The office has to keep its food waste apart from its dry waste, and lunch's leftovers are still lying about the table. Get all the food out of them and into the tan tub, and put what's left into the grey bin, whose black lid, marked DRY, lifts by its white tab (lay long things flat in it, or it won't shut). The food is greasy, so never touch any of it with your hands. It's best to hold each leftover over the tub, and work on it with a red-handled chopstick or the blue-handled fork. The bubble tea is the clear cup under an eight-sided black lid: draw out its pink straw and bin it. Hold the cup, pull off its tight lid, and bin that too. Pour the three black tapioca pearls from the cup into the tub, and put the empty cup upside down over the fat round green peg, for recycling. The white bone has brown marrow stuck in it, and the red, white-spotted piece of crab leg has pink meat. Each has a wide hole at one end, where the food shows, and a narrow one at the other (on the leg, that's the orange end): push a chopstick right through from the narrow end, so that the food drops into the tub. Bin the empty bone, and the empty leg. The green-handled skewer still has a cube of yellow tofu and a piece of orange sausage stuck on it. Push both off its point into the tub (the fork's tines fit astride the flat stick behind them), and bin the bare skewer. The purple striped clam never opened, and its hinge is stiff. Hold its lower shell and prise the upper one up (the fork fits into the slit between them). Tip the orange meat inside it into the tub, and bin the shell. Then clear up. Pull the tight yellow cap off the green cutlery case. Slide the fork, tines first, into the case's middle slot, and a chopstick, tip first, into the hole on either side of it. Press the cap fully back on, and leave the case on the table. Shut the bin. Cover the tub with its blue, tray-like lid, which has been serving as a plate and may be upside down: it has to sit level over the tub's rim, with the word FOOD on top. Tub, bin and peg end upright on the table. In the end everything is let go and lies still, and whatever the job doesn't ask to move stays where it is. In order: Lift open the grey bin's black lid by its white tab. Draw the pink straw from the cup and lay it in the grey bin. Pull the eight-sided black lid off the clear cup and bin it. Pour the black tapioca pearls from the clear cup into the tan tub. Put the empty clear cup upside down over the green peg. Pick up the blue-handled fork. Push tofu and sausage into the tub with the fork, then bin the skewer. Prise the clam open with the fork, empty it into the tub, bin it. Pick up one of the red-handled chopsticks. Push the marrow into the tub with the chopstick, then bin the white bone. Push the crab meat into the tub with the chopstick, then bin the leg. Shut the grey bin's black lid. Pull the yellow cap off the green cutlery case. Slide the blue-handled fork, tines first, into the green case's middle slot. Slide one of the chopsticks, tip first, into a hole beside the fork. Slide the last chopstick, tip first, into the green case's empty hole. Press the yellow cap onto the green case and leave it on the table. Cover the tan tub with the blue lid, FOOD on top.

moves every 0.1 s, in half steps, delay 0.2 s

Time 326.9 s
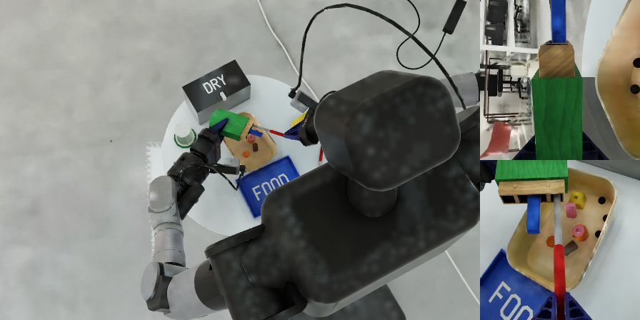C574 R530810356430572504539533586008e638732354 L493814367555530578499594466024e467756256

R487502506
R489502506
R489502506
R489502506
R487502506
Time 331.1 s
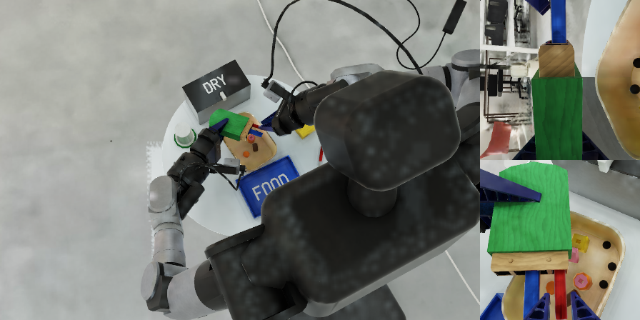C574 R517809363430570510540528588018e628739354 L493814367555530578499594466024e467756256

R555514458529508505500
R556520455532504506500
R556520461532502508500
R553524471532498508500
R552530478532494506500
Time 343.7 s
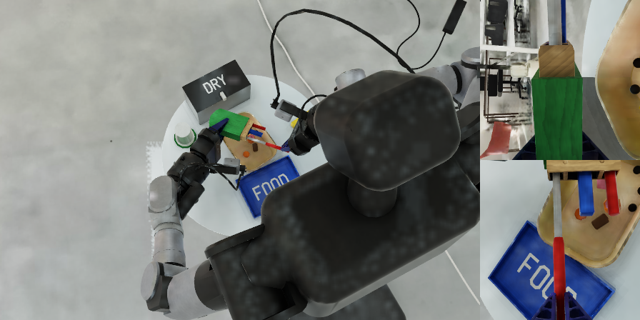C574 R527806345445583493539533586008e627735360 L493814367555530578499594466024e467756256

R487500505
R487502505
R487502505
R491502503
R489502504
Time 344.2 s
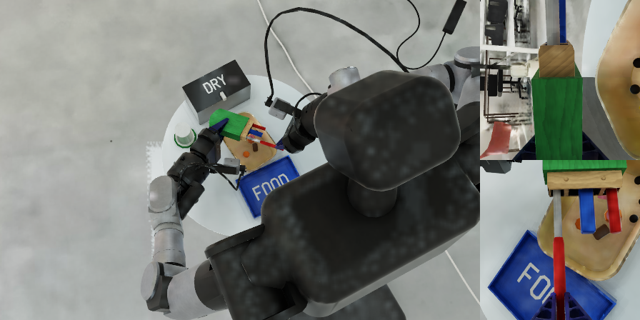C574 R523806347445583493539533586008e624736361 L493814367555530578499594466024e467756256

R489502506
R487502506
R487502506
R487502505
R489502504
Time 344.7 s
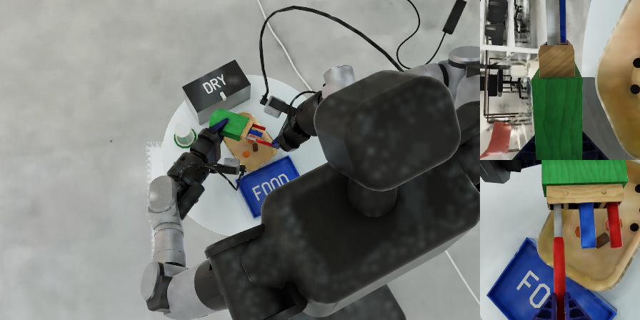C574 R521807348445583493539533586008e621736361 L493814367555530578499594466024e467756256

R489502504
R489502504
R489502504
R489502504
R487502505
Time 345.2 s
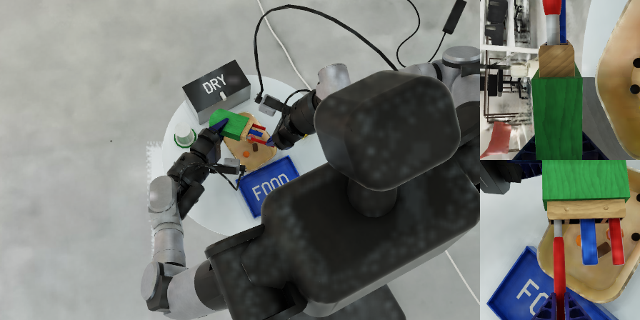C574 R518807349445583493539533586008e618737362 L493814367555530578499594466024e467756256

R487502505
R487502506
R489502506
R487502505
R489502504
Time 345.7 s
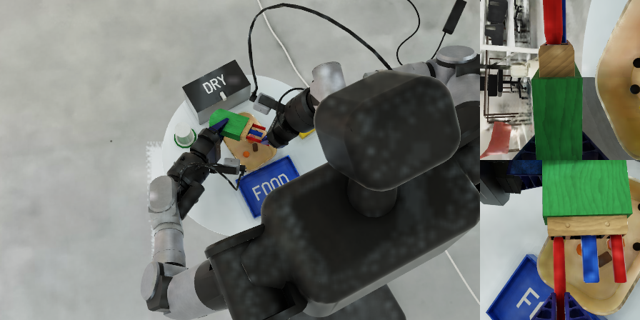C574 R514807351445583493539533586008e615738362 L493814367555530578499594466024e467756256

R489500504
R489500504
R487502505
R486502507
R487502505
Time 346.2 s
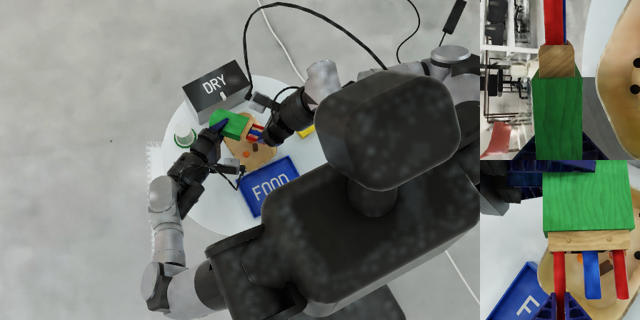C574 R511808352445583493539533586008e612738363 L493813368555530578499594466024e467756256

R487500505
R487500505
R487500505e488508496
R492500503e494508494
hold
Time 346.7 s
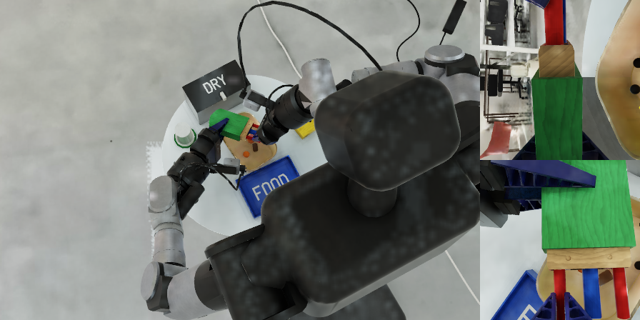C574 R508808353445583493539532586008e609739363 L493813368554530578499594466024e467756256

hold
hold
R498500501500502500514
R498500501500502500510
R500500500500500500507
hold
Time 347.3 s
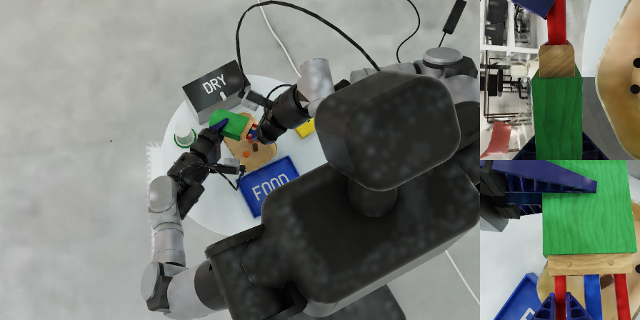C574 R508808353445583494539532586018e609739362 L493814367555530578499594466024e467756256

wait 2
R510490499
R521478499
R533486491498492505500
R542502481495486510500
R552524478493486517500
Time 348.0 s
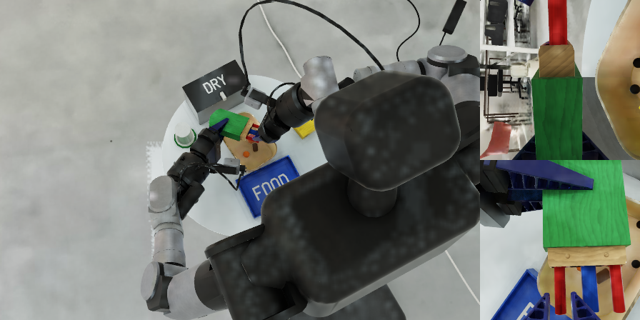C574 R511805353444582492536533587018e614738362 L493814367555530578499594466024e467756256

R554534473493486522500
R547532477493492515500
R543528489496502520500
R545528495498506530500
R551536499497516527500
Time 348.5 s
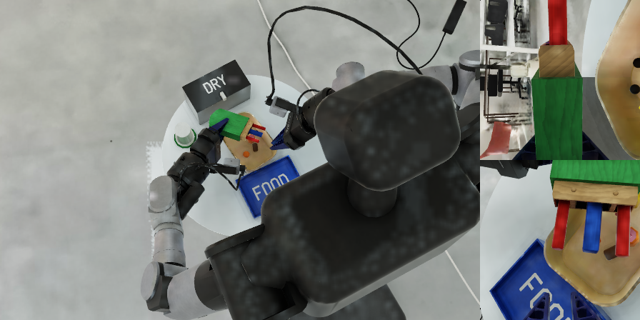C574 R522810348430570483520542589018e630736357 L493814367555530578499594466024e467756256

R539530514500524525500e547502454
R527522518502528523500e537510453
R526522527500532519500
R519514529501534516500
R516512535503536514500
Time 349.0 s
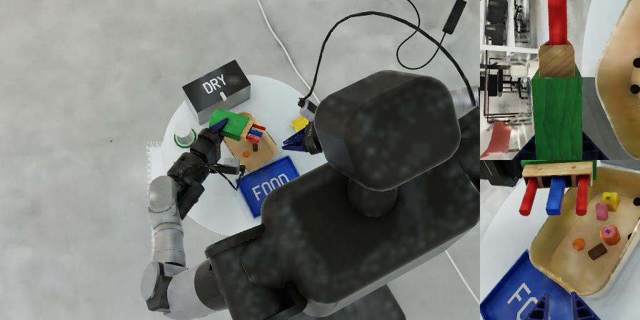C574 R530816352414552499527546585018e642738343 L493814367555530578499594466024e467756256

R516510539506538511500
R516512539505538509500
R515510537508538504500
R521512537508538497500e498496513
R519510529512532492500
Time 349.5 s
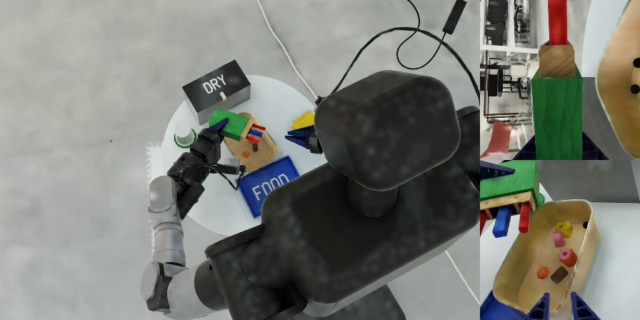C574 R534819362415543531550545574018e644746324 L493814367555530578499594466024e467756256

R517514526511530488500
R525516523511526482500
R526516521511522477500
R529516515507516472500
R532518514506512468500
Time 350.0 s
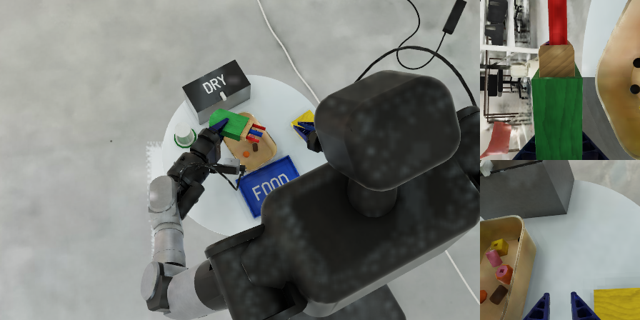C574 R542824370434549557574527562018e642747327 L493814367555530578499594466024e467756256

R530514513504506469500
R524514509499502473500
R516508509500500481500
R511508509499498485500
R510512505498498488500
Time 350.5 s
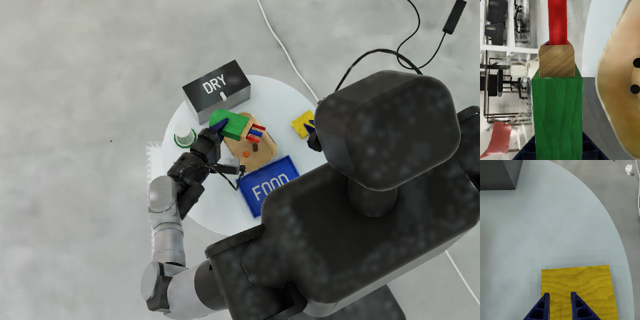C574 R550829372453564561581505558018e639748332 L493814367555530578499594466024e467756256

R507508508500500489500
R506508504500500494500
R497508503
R496512501
R496512501
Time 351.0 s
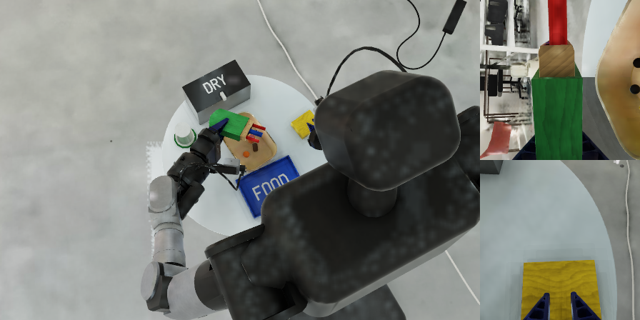C574 R552831374456567560581500558018e638748334 L493814367555530578499594466024e467756256

R496508501
R496504501
R496500501
hold
R496498501
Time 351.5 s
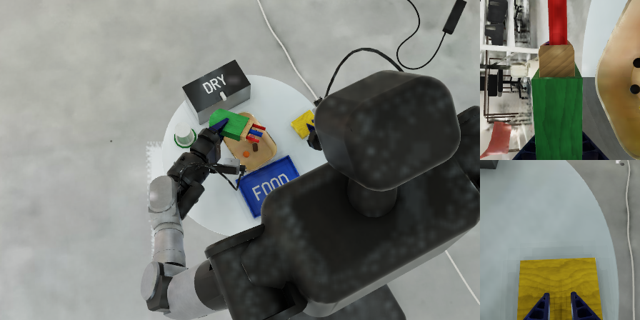C574 R551833374456567560581500558018e637749334 L493814367555530578499594466024e467756256

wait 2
R496504501500500500540
R494508502500500500540
R494510502500500500540
R496510501500498500537
R496510501500498500525
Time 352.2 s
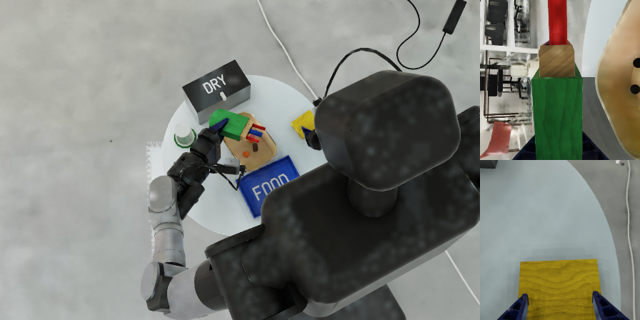C574 R551834374457567560581500558062e636749334 L493814367555530578499594466024e467756256

R497510503500500500511
R493512505
R493516505
R493518505
R496516506
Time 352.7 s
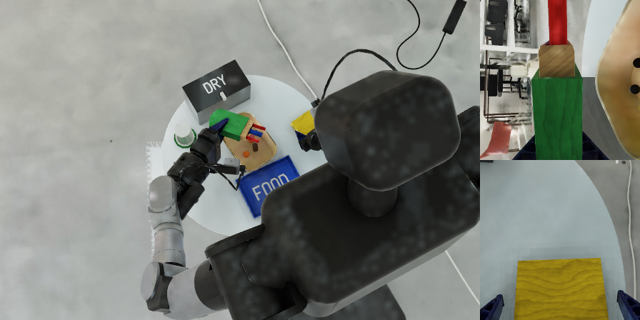C574 R550837375456567560581500559087e634750334 L493814367555530578499594466024e467756256

R498514505
R497512503
R495512504
R495512504
R497506503
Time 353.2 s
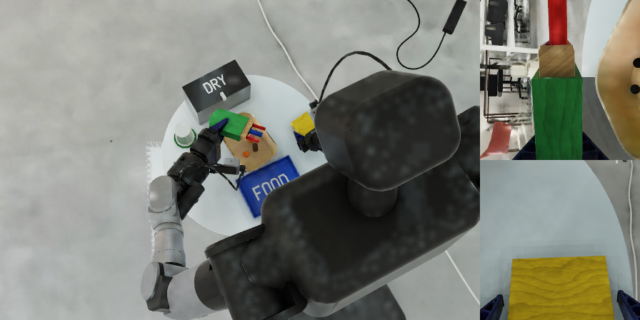C574 R549841376457567560581500559087e632752333 L493814367555530578499594466024e467756256

hold
R496498501
hold
hold
hold
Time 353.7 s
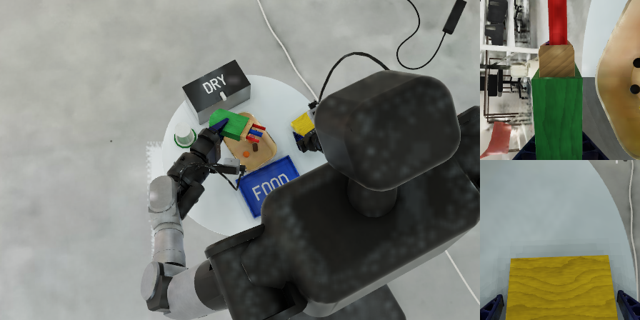C574 R549842376456567560581500559087e631752333 L493814367555530578499594466024e467756256

hold
R501500502502500499460
R501500502500500500460
R502502499500500500460
R502502499500500500460
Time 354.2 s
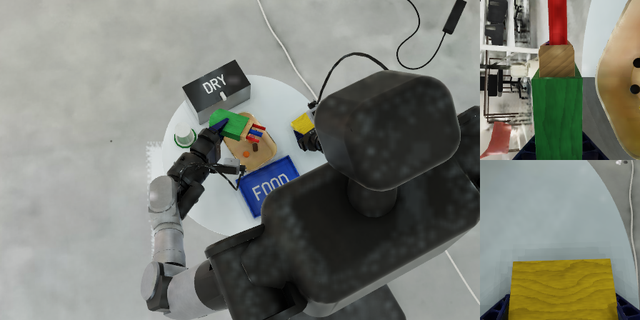C574 R549842376456567560581500559070e631752333 L493814367555530578499594466024e467756256

R502502499500500500460
R501502497498500501460
R501484496
R501468496
R492456488496492501490
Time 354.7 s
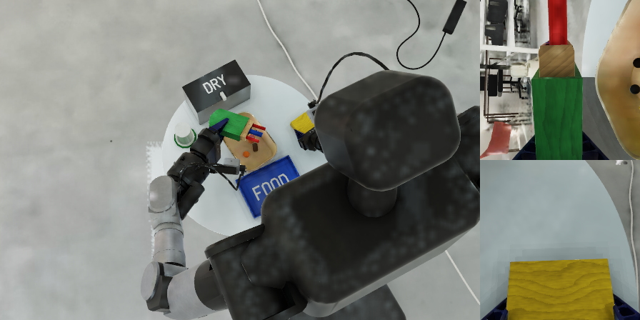C574 R549841376456567560581500559070e632751334 L493814367555530578499594466024e467756256

R482454479492486503490
R469450464487480505490
R460448452483474506490
R455444450481470507490
R455442450481468507490
